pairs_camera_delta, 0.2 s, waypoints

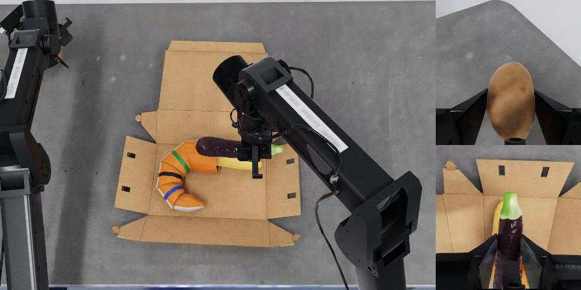R 66 8 809, 3 41 91, -2 91 -41, 28. L -425 -235 1004, -41 -18 89, 66 -73 16, 56. Camera 848, -1 -46 -89

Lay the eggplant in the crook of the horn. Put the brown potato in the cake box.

R: position x=-16 y=+19 z=-7 rotation rx=-2.9 ry=-0.8 rz=-0.2 grip=-28 | L: position x=+0 y=+0 z=+0 rotation rx=+0.1 ry=+0.0 rz=+0.0 grip=-41
